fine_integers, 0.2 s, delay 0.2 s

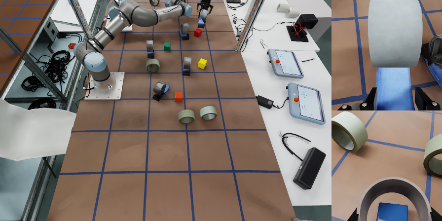R 491 505 83, -22 65 -73, 95 31 -1, 80. L 738 258 122, -17 -52 -84, -98 18 8, 54. Camera 430 -1154 989, -1 50 -86, 100 0 -1
49119,50516,8260,-14485,-19912,-5659,7976,73816,25805,12160,17000,-19942,4121,5362

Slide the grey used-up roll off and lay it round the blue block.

49133,50509,5759,-14522,-19997,-5679,3962,73797,25793,12150,16990,-19948,4116,1355
